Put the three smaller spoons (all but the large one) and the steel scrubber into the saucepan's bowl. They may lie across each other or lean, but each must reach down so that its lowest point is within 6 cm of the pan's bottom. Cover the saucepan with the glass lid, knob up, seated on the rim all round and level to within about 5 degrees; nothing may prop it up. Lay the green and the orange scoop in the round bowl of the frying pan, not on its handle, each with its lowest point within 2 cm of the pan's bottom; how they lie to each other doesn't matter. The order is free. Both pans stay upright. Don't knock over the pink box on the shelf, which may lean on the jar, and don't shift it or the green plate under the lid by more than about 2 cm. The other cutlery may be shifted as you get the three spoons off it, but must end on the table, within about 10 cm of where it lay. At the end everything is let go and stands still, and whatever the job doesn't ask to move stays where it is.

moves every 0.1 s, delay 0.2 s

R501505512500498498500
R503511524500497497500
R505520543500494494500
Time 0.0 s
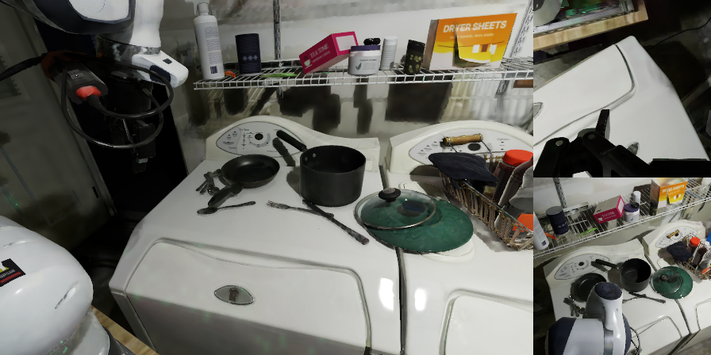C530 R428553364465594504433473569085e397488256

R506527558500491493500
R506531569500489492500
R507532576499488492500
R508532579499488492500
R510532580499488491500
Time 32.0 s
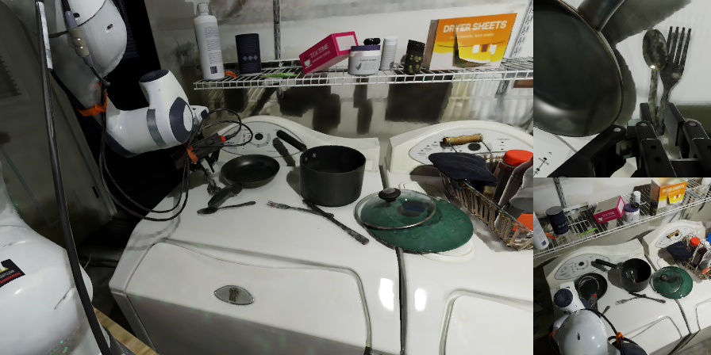C530 R446601437511592538410525465016e426476322

R499497505
R499498504
R499499503
hold
hold
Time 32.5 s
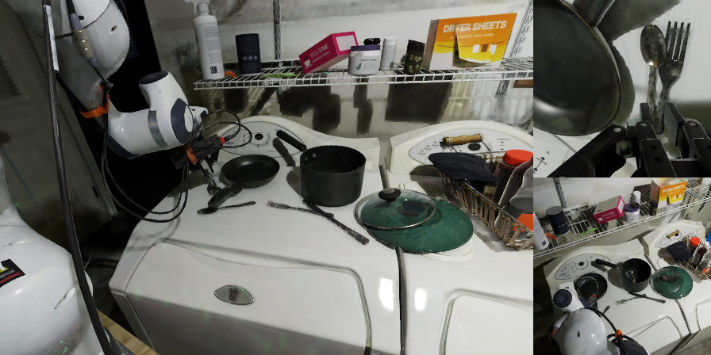C530 R446601438511592538410526466016e427476323

hold
R502501499
hold
hold
hold
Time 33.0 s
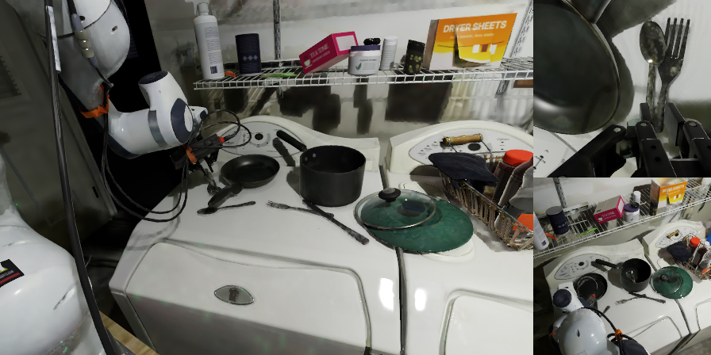C530 R445601439511592538410526466016e427476323

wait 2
R501509502498498499500
R503516505497497498500
R504518506497497499500
R505520507497498500500
R506518507
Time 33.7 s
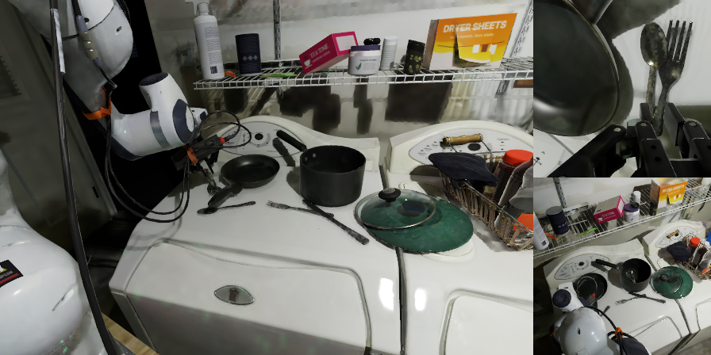C530 R445603439512592537411526463016e428477325

R505514505
R505511504
R504510503
R504508503
R503508503
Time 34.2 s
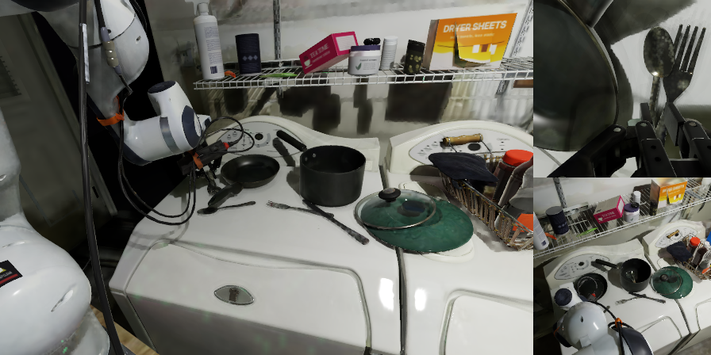C530 R447608440511593535411525461016e431479330

R502508503
R500507503
R498507503
R497507502501500500505
R495507501501499500505
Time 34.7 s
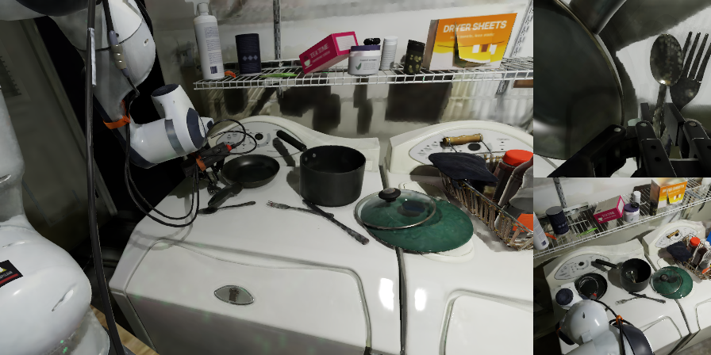C530 R448610441512593534411526461016e432480331

R495507501
R495506501
R496505501
R496504501
R497503501
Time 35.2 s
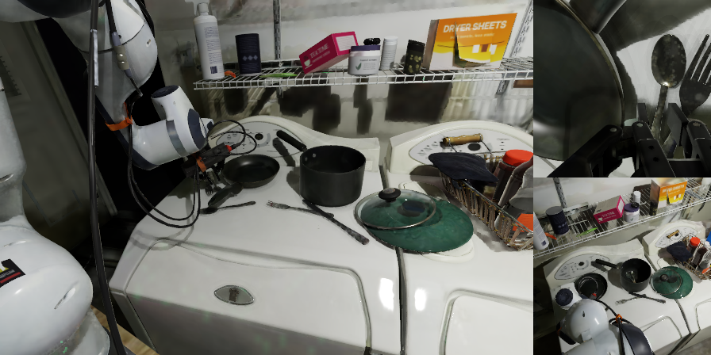C530 R448611441512593534412526460022e433480332

R498502501
hold
hold
hold
hold
